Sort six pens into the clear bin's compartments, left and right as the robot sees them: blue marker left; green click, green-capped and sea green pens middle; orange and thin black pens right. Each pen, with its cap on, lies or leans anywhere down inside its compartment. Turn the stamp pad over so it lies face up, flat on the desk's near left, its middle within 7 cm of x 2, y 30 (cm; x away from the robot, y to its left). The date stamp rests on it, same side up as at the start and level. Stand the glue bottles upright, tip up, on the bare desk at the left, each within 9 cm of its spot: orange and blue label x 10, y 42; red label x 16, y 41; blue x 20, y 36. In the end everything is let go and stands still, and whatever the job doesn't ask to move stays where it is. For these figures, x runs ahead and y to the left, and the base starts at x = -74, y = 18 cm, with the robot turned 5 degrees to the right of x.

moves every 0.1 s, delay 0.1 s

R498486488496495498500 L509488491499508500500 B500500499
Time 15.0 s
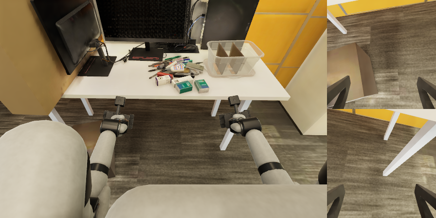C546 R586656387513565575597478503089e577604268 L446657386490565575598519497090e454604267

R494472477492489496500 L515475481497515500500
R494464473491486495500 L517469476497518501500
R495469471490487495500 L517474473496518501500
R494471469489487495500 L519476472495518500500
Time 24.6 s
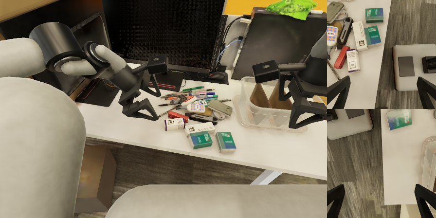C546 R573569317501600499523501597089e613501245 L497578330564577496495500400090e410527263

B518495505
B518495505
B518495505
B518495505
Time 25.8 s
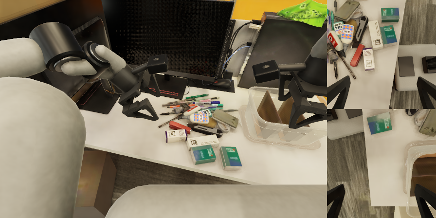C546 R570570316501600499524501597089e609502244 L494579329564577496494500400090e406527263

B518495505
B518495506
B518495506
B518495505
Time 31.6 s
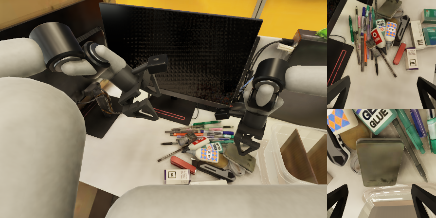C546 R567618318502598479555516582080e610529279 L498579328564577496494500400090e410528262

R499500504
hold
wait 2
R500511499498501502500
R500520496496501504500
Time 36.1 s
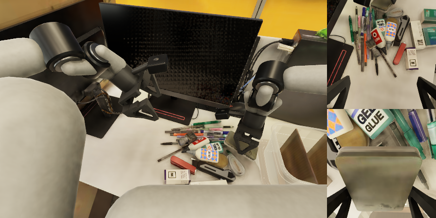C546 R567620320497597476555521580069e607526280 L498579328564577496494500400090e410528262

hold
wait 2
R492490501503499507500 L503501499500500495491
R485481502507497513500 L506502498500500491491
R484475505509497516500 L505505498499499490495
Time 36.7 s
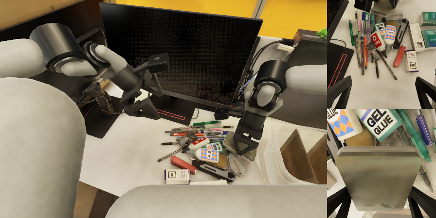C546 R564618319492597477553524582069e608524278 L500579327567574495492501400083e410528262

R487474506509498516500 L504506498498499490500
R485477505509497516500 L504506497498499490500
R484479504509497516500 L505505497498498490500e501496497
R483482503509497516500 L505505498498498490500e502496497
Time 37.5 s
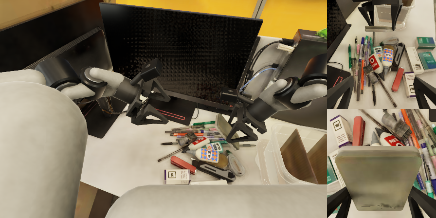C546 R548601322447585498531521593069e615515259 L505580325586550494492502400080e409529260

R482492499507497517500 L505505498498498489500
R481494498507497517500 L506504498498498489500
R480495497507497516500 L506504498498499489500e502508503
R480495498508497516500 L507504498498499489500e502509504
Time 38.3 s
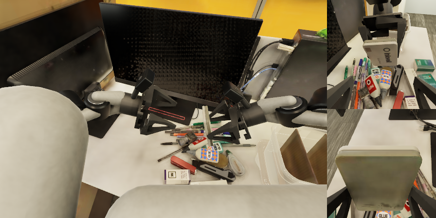C546 R531594321415552506514512598069e617520257 L510582322597524493493501400080e410537261

R486498500507498512500 L505503498499499492500
R488498500505499510500 L504503498498500493500
R494500501503500505500 L502503499499500496500
R495500501503499504500 L502503499499499497500e502501503
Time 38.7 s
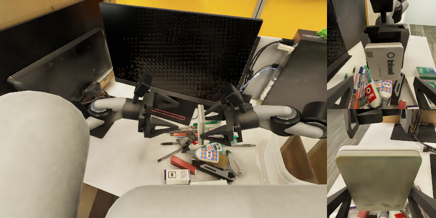C546 R526592320408538507510507599069e618525259 L511582322599514494494501400080e410542262

R495498502504499506500 L502501498499500496500e503500504
R494499501504499506500 L502500501500500496500
R494499501504500506500 L502499502501500496500
R493497502504500506500 L503500500500500496500
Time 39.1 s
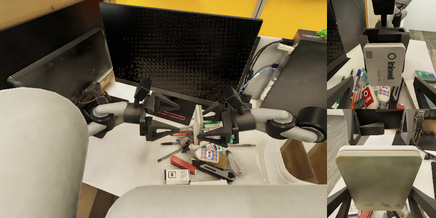C546 R524592320405531506508504600069e618527261 L512583321599509494494500400080e411544262

R495499502503500505500 L502502499499500497500
R498499503502500502500 L500502498
R501500503
R501500503
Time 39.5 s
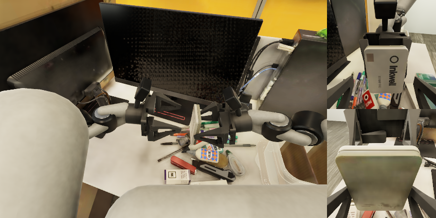C546 R522591320404526506507502600069e618530262 L513583322600506494494500400080e411545263

R501500502
R501500502
R501501502
R501500502
hold
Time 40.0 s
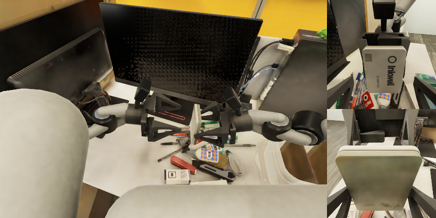C546 R522591320404526506507502600069e618530262 L513583321600505493493500400080e411546263

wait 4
L509500500
L516500499499500499500
L516499500
L514499499
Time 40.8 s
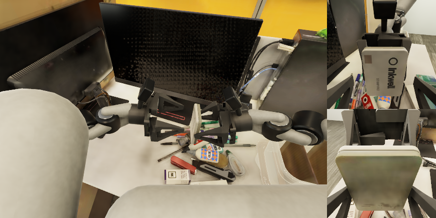C546 R522591320404526507507501600069e618530262 L516583321600505493493499400080e412548264

L512500499499500500500
L511500499
L509499500
L509500500
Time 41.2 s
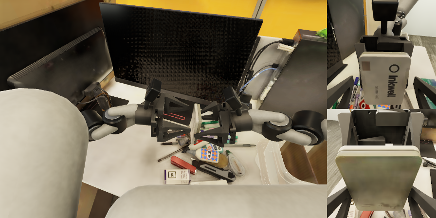C546 R522591320404526507507501600069e618530262 L520584321600504493493498400080e412550265

L510500500
L510499499e504499507
L508499500e503497506
L503498503
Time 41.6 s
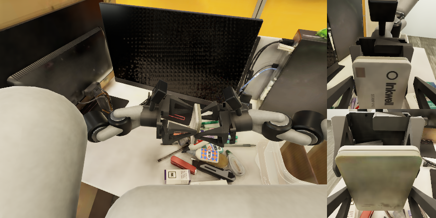C546 R522591320404526507507501600069e618530262 L524584319600504492492496400080e413551266

L501498503
L501498503
L501498503
L501499502
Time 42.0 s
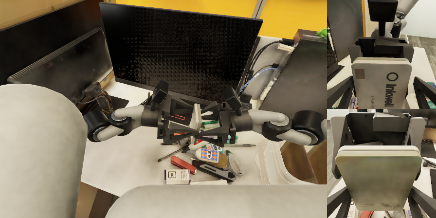C546 R522591320404526507507501600069e618530262 L524584320600504492492497400080e414551267

hold
hold
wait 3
L500500500500501500495
L500500500500501500495
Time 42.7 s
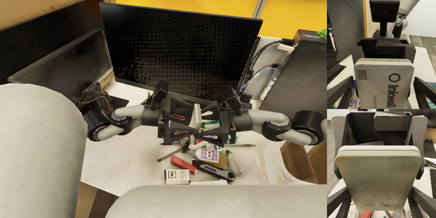C546 R522591320404526507507501600069e618530262 L524584320600504493493498400078e414551267

L500500500500500500490
L499501500500500500490
L500500499500501500490
L500501500500500500490
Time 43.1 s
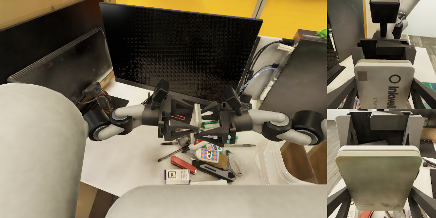C546 R522591320404526507507501600069e618530262 L524583320600504493493498400069e414551267

L500501500500500500495
L499501500500500500495
L500501500500500500495
L500501500500500500505
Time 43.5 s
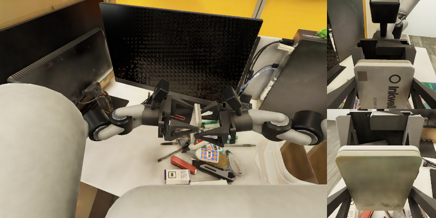C546 R522591320404526507507501600069e618530262 L524583320600504493493498400069e414551267

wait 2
R500500500500500500514
R500500500500500500510
R500501500500500500505
L501498499
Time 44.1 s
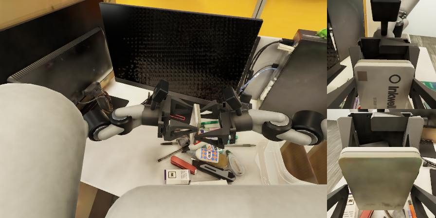C546 R522591321404526507507501600079e618529262 L524584321600504493493498400069e414551267

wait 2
R515497499500500498500 L496503498499500505500
R529494499500500497500 L492508496499499511500
R538493499500500495500 L489509496500498514500
R538495501499501489500 L486512496500497517500
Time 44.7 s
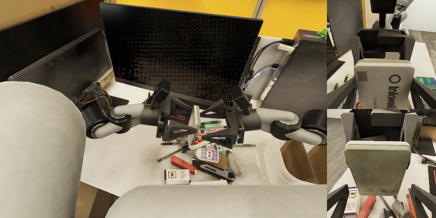C546 R529590320404528506507501600079e618526259 L522585319599512492493497400069e413547266

R537497502498501483500 L484514495500497519500
R533498503498501480500 L483514495500497520500
R527497503499501481500 L483515495500497520500
R525498502498501481500 L484514495500497520500e503470495
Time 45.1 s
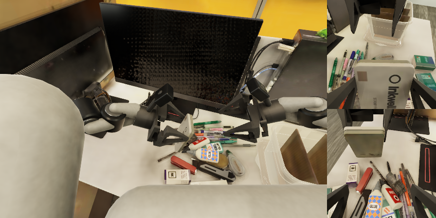C546 R543589322413549508510501600079e617516251 L517591317592538495496495400069e412536263

R526499501498500481500 L484513495500497520500e504472496
R526499501498500481500 L483510499502498520500
R526500502498501481500 L482510500502498520500
R526499502498500481500 L484512496501498520500
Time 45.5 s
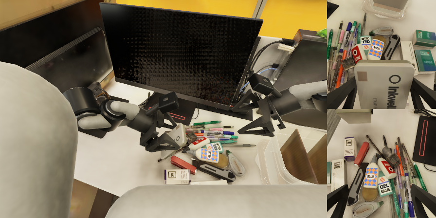C546 R553589323429570508511500599079e616510246 L510597314578562496501493400069e413527262

R526499501497500481500 L484513494501497520500
R526499501497501481500 L484512495501497519500e508485505
R525499501498501481500 L486511495500498519500e510485509
R513498500499500489500 L485509500502498520500
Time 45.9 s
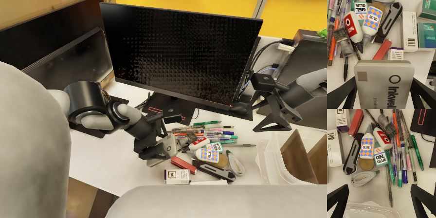C546 R565589325452587506513500599079e615508244 L503604309557582497506492401069e414523262

R501498498499499497500 L486508501503498519500
R498501496 L486512494500498519500
R499501497 L488512492500499518500e514496522
R500501497 L488512494501499519500e517496525
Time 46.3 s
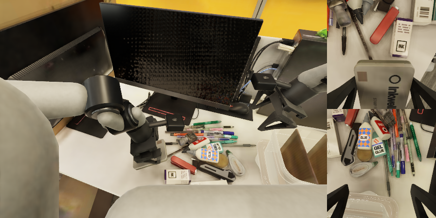C546 R567589325457590506513499599079e615507244 L496609308532595499511495401069e418523269

R500501497 L484513497501499520500
R500501498 L485518497501499519500
L484524494500499519500
L488531492498499512500e515516522
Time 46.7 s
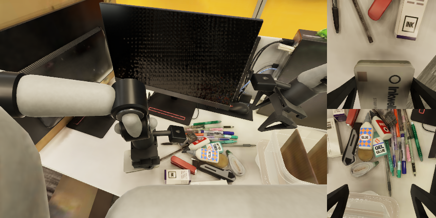C546 R567589325457590506512500599079e615507244 L489615307504600502514501401069e424525279

L493530495498500504500e510508512
L494521502500500502500
L496516503
L497515501501500501500
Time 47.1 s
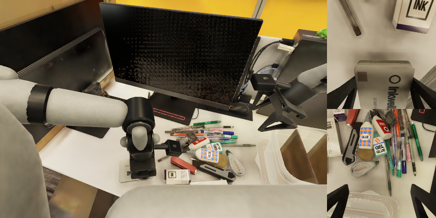C546 R567589325457590505512500599079e615507244 L485627305496600498515499401069e427530285

L497512501
L498511499
L499509500
L500509500e505502504
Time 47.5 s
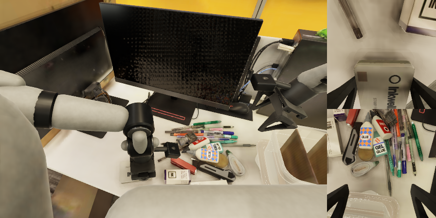C546 R567589325457590505512500599079e615507244 L484630306496600499516500401069e428532285

L499509499e505502504
L499507500
L500505502
L500503500
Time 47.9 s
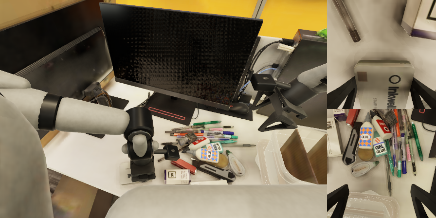C546 R567589325457590505512500599079e615507244 L484633306496600499515500401069e429533286

L500502499
hold
hold
hold
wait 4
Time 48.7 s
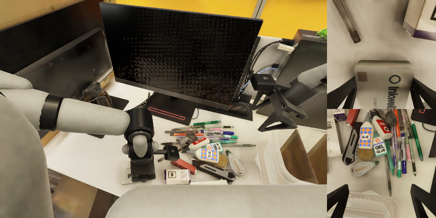C546 R567589325457590505512500599079e615507244 L484634306495600500515500401069e429534287

L500500500500500501514
L500500500500500501510
L500500499500500500505
hold
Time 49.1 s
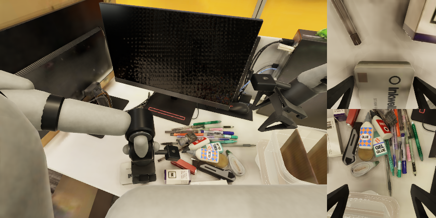C546 R567589325457590505512500599079e615507244 L485634306495600500515501401079e429533286

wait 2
L500479500
L499457500
L505449508501498498500
L511452517503496495500
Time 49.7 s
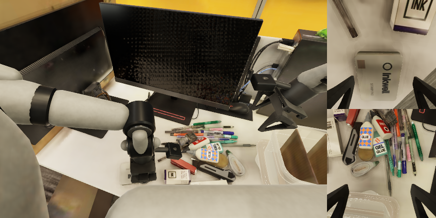C546 R567589325457590505512500599079e615507244 L486624304496600499514500401078e428528285

L520470519504494491500
L524485520503493488500
L519496516503495491500e501500502
L518500516503494491500e503504505
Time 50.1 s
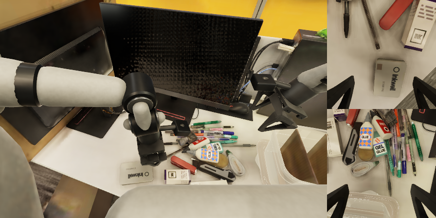C546 R567589325457590505512500599079e615507244 L494613312509600504522501403078e427524283

L525500523505493489500
L522502516503495491500
L523503516502495490500
L527503520503493488500
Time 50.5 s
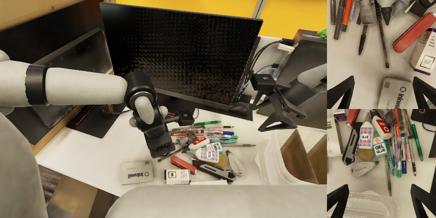C546 R567589325457590505512500599079e615507244 L501614319520597509531502405078e428527285

L522501517503495491500
L521502513502496491500
L522501517503495490500
L521501517504495491500
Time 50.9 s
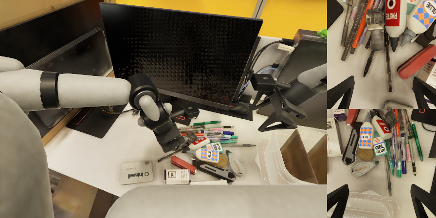C546 R567589325457590505512500599079e615507244 L511615327534593516540502408078e429533288

L515501509502497494500
L512503507501497495500
L510504509502497496500
L510505508501498496500
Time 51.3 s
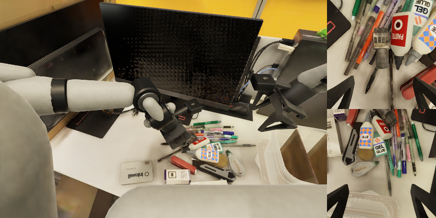C546 R567589325457590505512500599079e615507244 L515617330538590520544501410078e430537289

L509504506501499496500
L507503506501499497500
L507502506502499497500
L507502507502499497500
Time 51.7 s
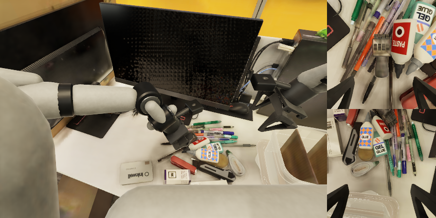C546 R567589325457590505512500599079e615507244 L517619331542589520546499411078e431540290

L507502507502499497500
L505501507
L503499505
L502498504
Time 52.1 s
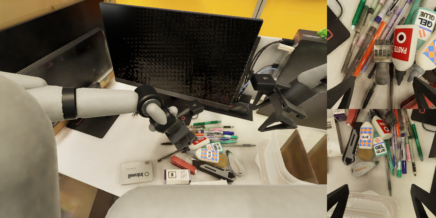C546 R567589325457590505512500599079e615507244 L519620332544587522547498412078e431542291

L502497504
L502497504
L502498503
L502499502
hold
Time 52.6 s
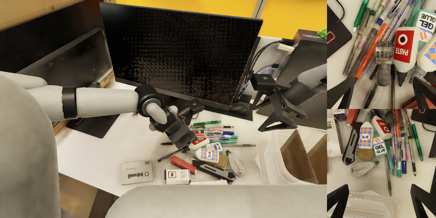C546 R567589325457590505512500599079e615507244 L519620333544587522547499412078e431542291

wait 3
L500502500500499500495
L501504501500499500495
L501506500500500500490
L501505500500500500490
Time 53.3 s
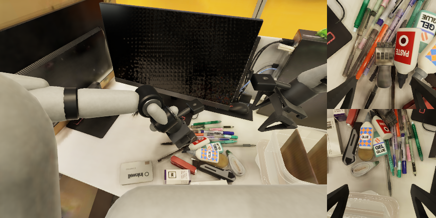C546 R567589325457590505512500599079e615507244 L520621333544587523547499412071e432543291

L501506499500500500490
L501508499499500500490
L501512499499500501490
L500514498500500501490
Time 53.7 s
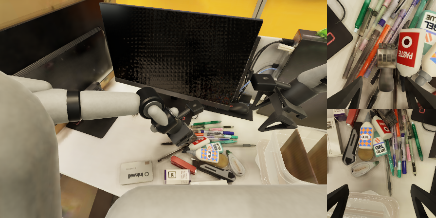C546 R567589325457590505512500599079e615507244 L520623334544587524548500412054e432545291

L501512497500501500490
L500510498499500500490
L500509497499500500490
L501509496499501500491
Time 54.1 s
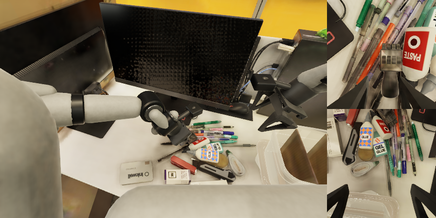C546 R567589325457590505512500599079e615507244 L520626336544586525548501412038e433547292

L500510496499501500495
L500511495
L500509494
L500506495
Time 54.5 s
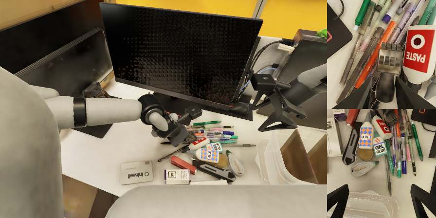C546 R567589325457590505512500599079e615507244 L520629336544586525548501412031e433548292

L501503496e499506499
L500502496e499505499
L499503495
L500500497
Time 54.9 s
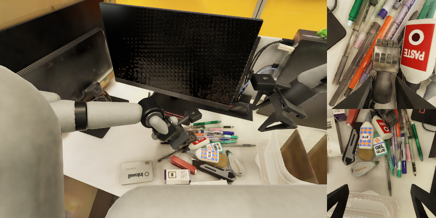C546 R567589325457590505512500599079e615507244 L520631334544587524548500412031e433550291

hold
hold
hold
hold
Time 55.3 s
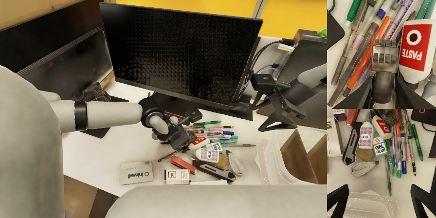C546 R567589325457590505512500599079e615507244 L520631334544587523548500412031e433550291

hold
L500501500500500500492
L500501500500500500492
L500501500500500500485
L499500500500500500485
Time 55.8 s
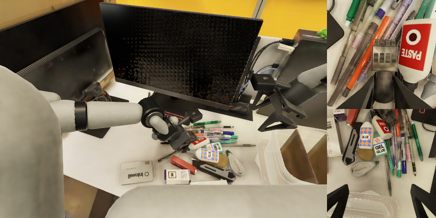C546 R567589325457590505512500599079e615507244 L520631334544587523547500412026e433550291

L500500500500500500485
L500500500500500500492
L500500500500500500492
L500489500500500500492
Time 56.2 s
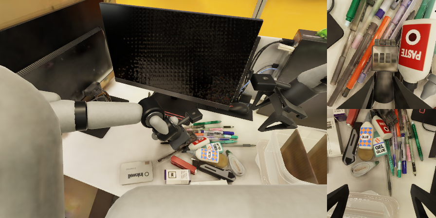C546 R567589325457590505512500599079e615507244 L520631334544587523547499412025e433550291

L500478500
L500469503
L497469505
L497482505
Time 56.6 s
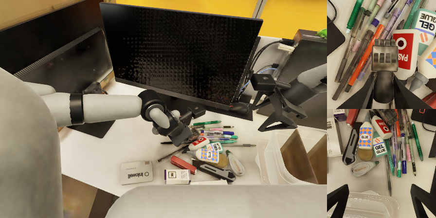C546 R567589325457590505512500599079e615507244 L522623332545587521546498411025e432546291

L497494505
L498499503
L498500502
L497500502
L498500502
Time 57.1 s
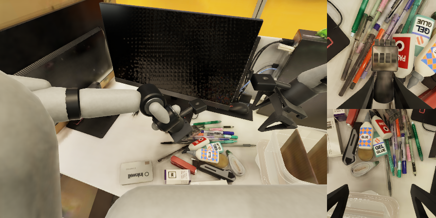C546 R567589325457590505512500599079e615507244 L522620333545586522546499411025e432544291

L498500502
hold
hold
L487495493
L476490485500501501490
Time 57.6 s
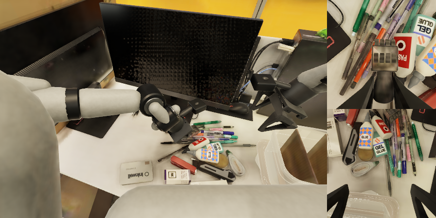C546 R567589325457590505512500599079e615507244 L520619333545587523547499412025e430542289

L473489485
L472495482500504500490
L470500480500507499490
L470501482500507500490
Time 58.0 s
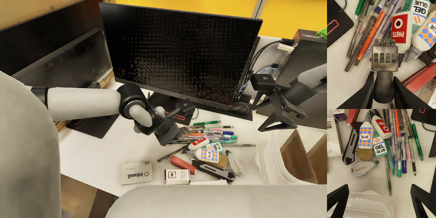C546 R567589325457590505512500599079e615507244 L510616327545586522544500410025e423535282

L471501483500506500490
L471500481500507500490
L471502481500507500490
L471501482500507500490
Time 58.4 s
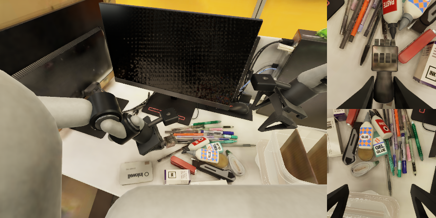C546 R567589325457590505512500599079e615507244 L498616320547586518535500406025e417527270

L471501480499508500490
L472501481499507501490
L471502481500507500490
L472502479500508499490
